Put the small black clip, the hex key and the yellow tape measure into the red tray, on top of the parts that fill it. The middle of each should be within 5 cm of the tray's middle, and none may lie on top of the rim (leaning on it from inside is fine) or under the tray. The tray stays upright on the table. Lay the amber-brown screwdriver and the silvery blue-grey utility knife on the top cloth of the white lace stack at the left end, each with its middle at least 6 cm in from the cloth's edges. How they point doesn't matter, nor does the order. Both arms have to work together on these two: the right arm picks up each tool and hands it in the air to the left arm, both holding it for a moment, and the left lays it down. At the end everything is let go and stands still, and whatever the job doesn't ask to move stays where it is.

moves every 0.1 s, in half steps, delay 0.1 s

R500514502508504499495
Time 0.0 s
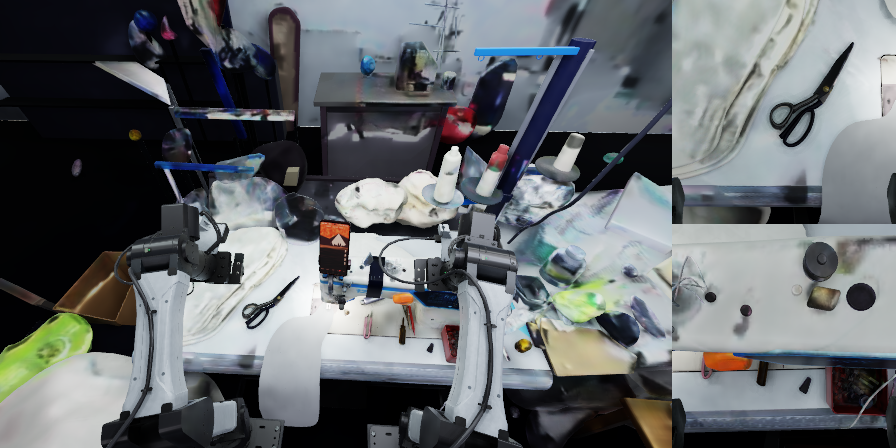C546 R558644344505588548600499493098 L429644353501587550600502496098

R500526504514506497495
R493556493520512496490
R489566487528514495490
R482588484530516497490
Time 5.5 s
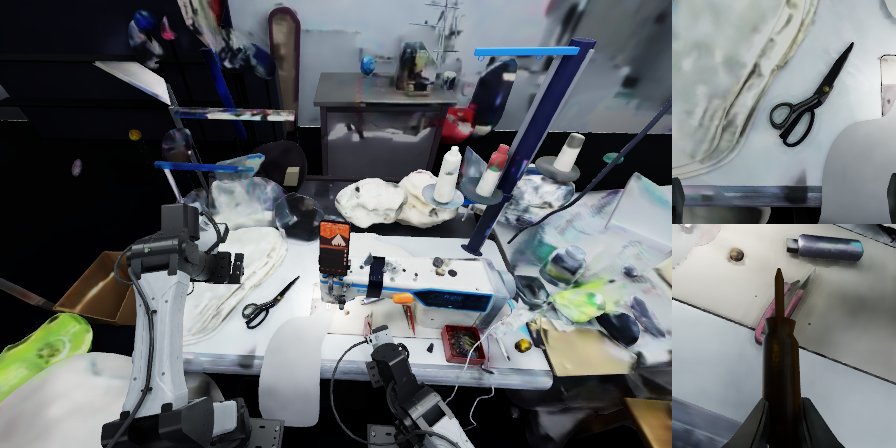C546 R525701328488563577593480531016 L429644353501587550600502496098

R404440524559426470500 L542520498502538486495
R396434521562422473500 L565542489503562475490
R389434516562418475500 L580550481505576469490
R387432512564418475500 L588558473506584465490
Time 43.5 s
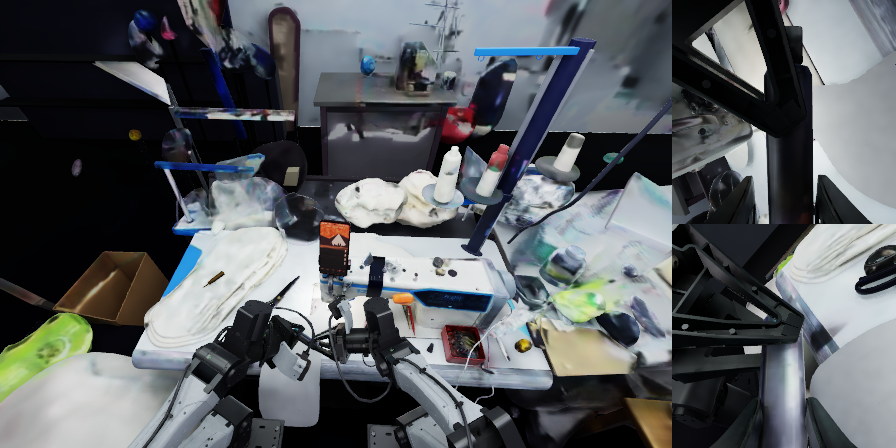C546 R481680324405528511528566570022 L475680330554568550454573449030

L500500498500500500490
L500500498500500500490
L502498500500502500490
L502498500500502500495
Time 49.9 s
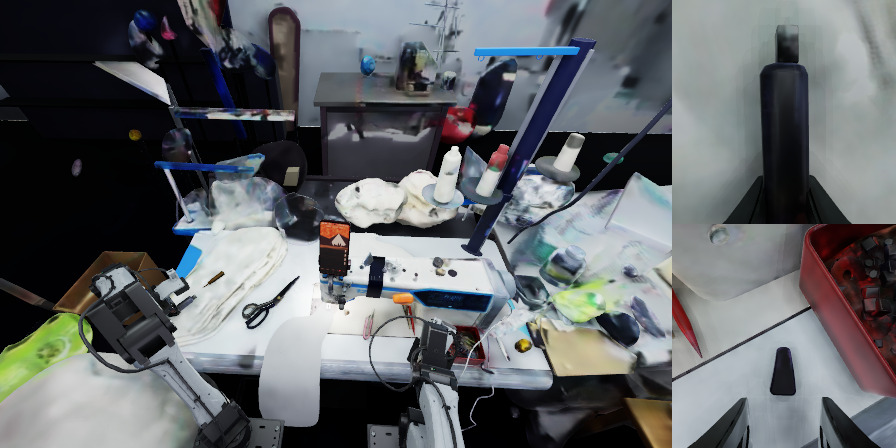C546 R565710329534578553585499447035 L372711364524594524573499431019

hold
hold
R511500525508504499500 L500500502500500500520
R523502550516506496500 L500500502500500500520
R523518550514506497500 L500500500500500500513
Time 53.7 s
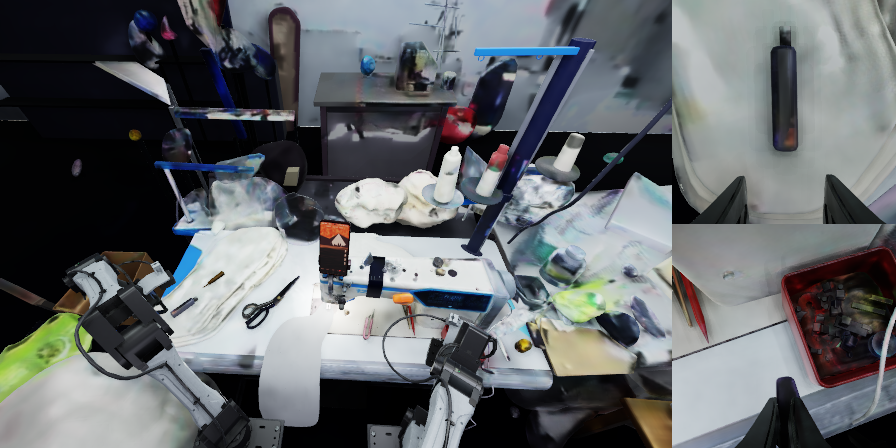C546 R571694323523579556593499464008 L369697360524594525572500431038

R572502555518422482500
R566522555518446484500
R558526552516470484500
R535526547517486486500
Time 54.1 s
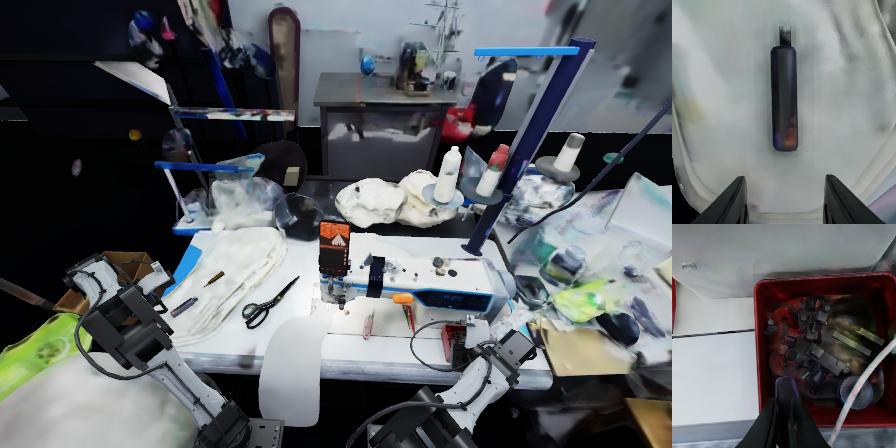C546 R581700326506581558599503487008 L369697360524594525572500431038

R522532538515496492500
R498532522508496501500
R485522512505496506500
R487504511506496503500
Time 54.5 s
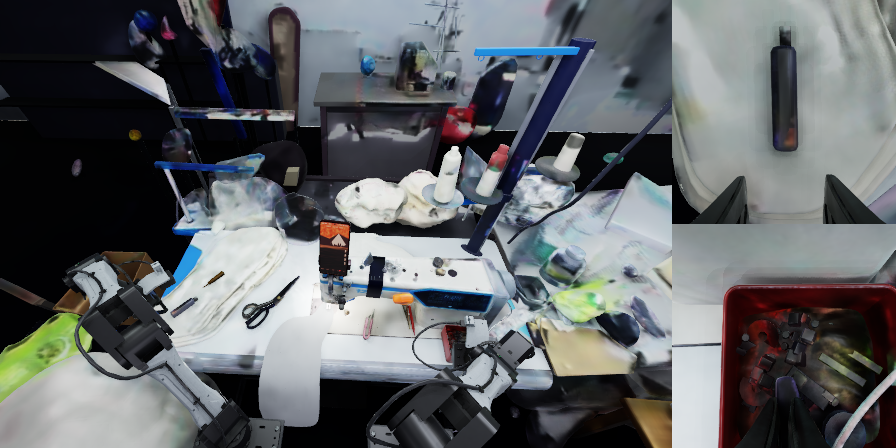C546 R585706329506580560600500491008 L369697360524594525572500431038

R489500509506498503500
R491500509506498503500
R491500509506498503500
R491500509506498503500
R491500509506498503500
R491500509506498503500
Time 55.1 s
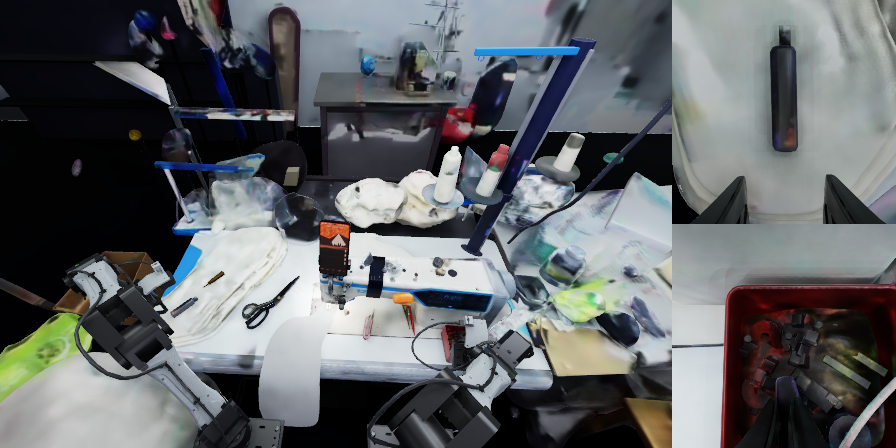C546 R584707330505580560600500491008 L369698360524594525572500431038

R493498507506498501500
R496498504
R498498504
R500496502
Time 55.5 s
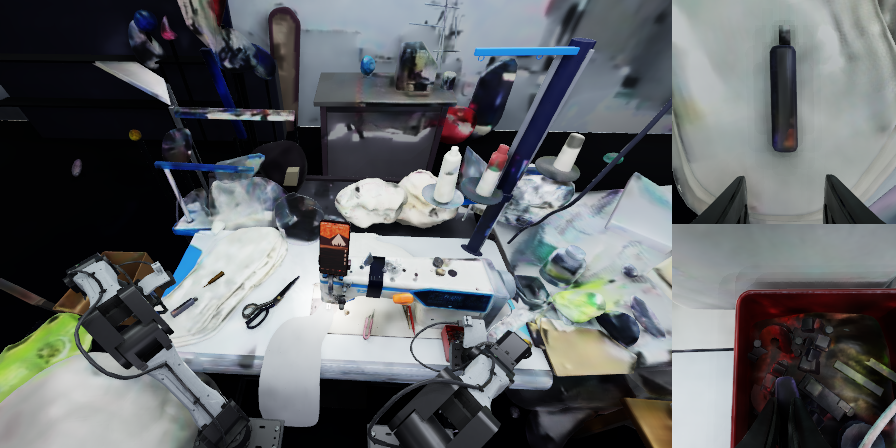C546 R583707330504578562600501492008 L369698360524594524572500431038

hold
hold
hold
hold
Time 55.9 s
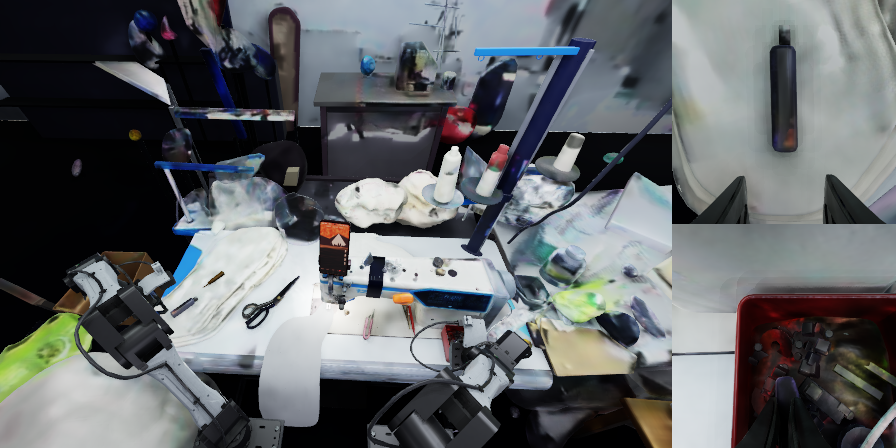C546 R583707331504578563600501492008 L369698360524594524572500431038

hold
hold
hold
R500502498498500500514
R500502498498500500512
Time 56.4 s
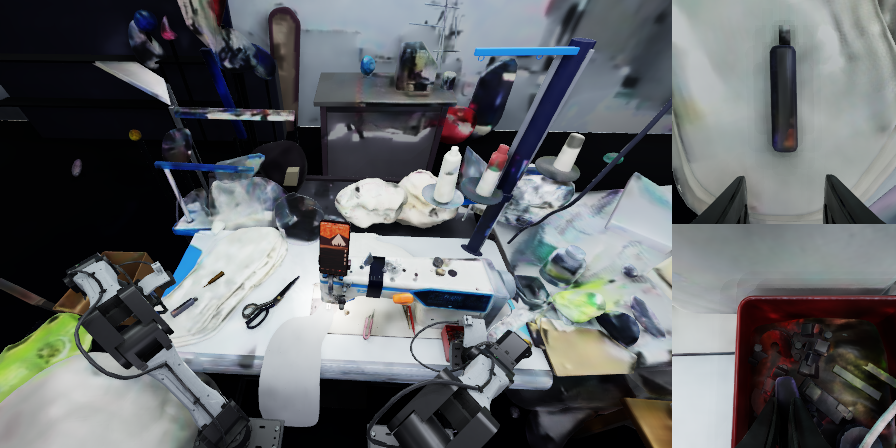C546 R583707331504578563600501492010 L369698360524594524572500431038

R500502498498500500507
hold
hold
hold
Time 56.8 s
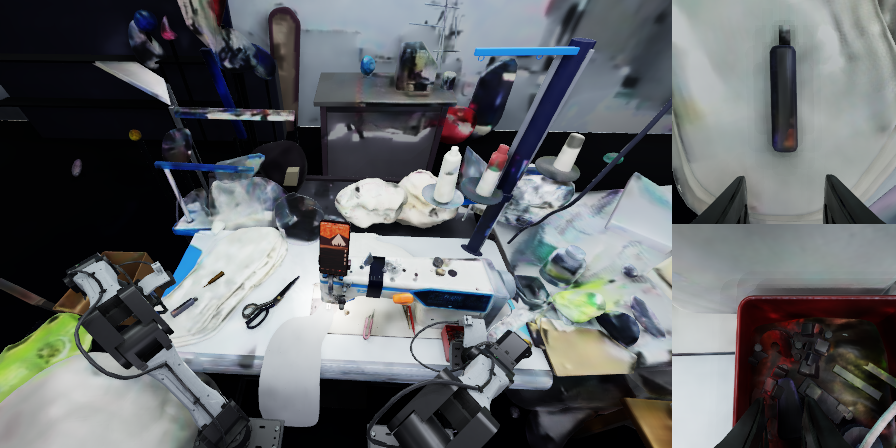C546 R583707331504578563600501492020 L369698360524594524572500431038

R490484483495502507500
R480468468489502513500
R496456464488518515505
R516452466488530515505
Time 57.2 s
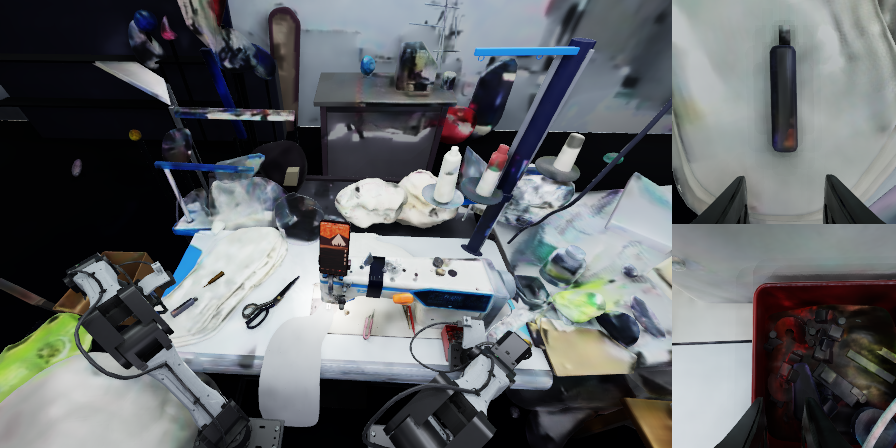C546 R581704329502580560600505491021 L369698360524594524572500431038

R530474459480552522500
R539492450473570529500
R544500443467582534500
R546502439466588538500
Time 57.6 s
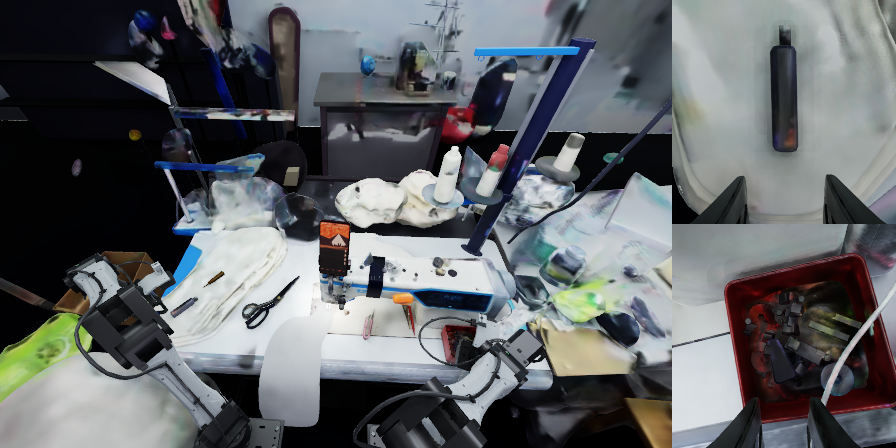C546 R585699324507585553594512469024 L369698360524594525572500431038

R548504439466592540500
R546506441466592538500
R543510449466592538500
R541512453466592536500
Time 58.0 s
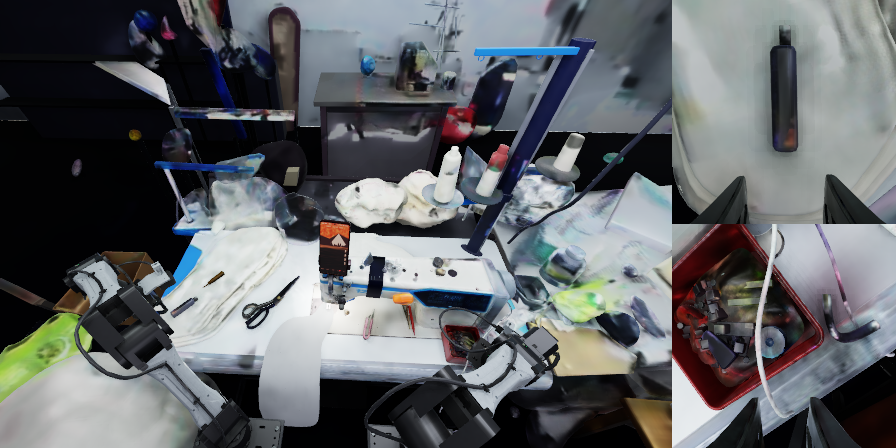C546 R592700317508593536570520432024 L369698360524594525572500431038

R540518462466592536500
R539522466466594536500
R536528476466592536500
R534532482466592536500
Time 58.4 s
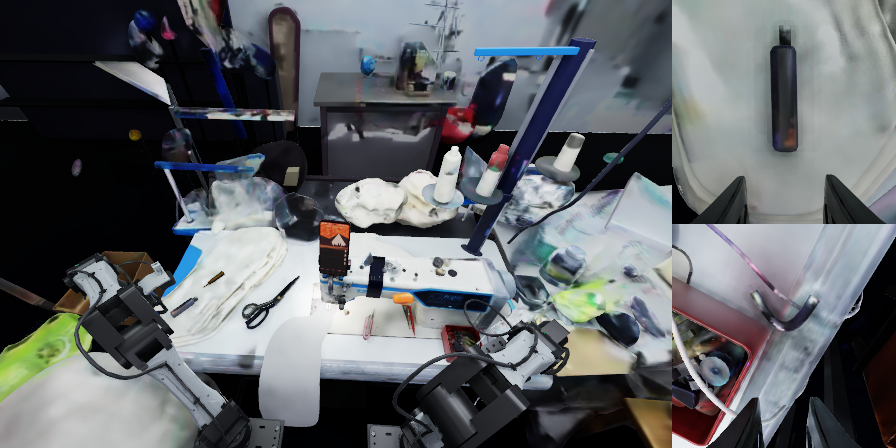C546 R597702313502598519532517407024 L369698360524594525572500431038

R531534489467584534500
R525536493469578531500
R520530496474558525500
R516524496480542518500
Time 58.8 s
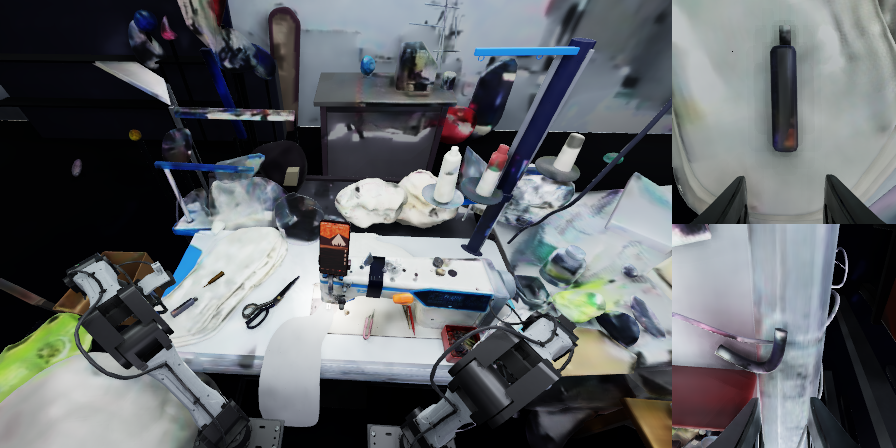C546 R602707314491599508496508400024 L369698360524594525572500431038

R511514493487522509500
R509508491490508505500
R505504489492502503500
R505504489492500503500
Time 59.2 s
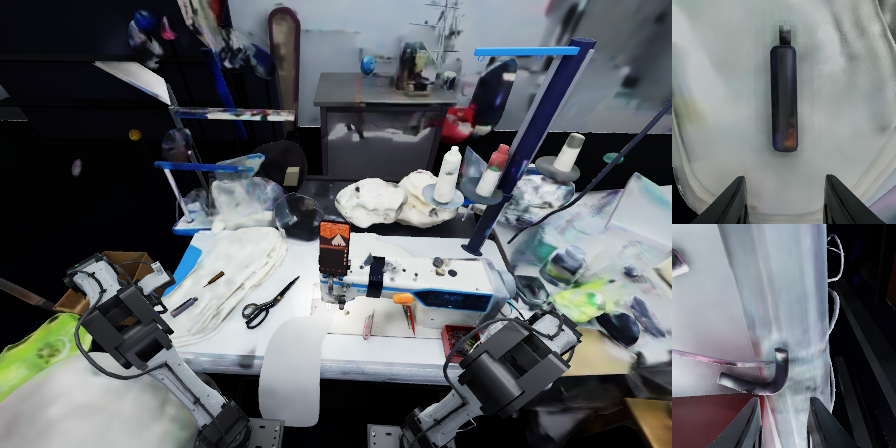C546 R604710315485599505481503402024 L369698360524594525572500431038

R503504488492500503500
R503504488492502503500
R503504488492502503500
R503504490492500501500
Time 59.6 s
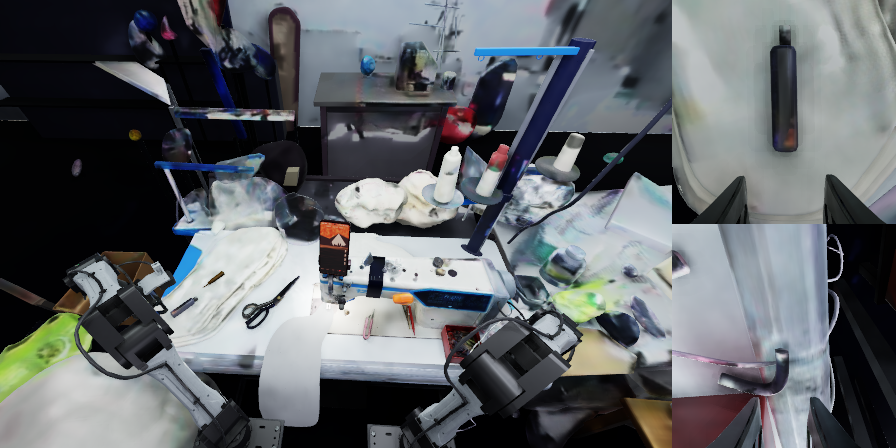C546 R605710315485599505481502402024 L369698360524594525572500431038

R501502492
R501500494
hold
hold
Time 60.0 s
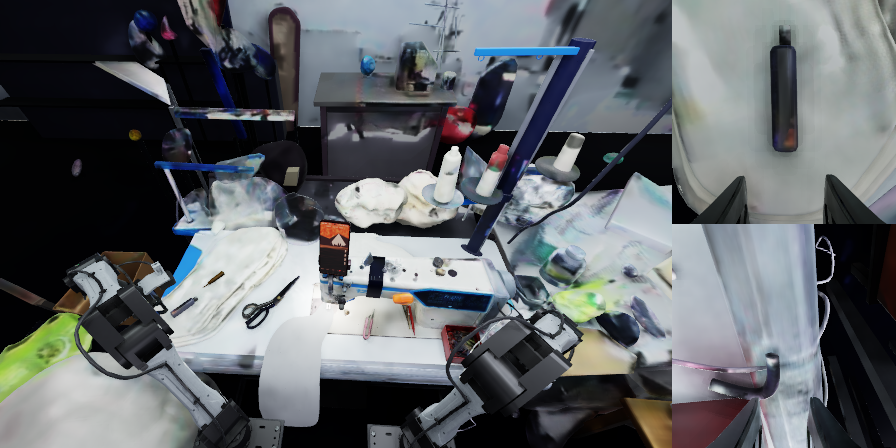C546 R605710314485599502482499402024 L369698360524594524572500431038

hold
hold
R507516513504506498500
R516532522506512495500
R514544521506510495500
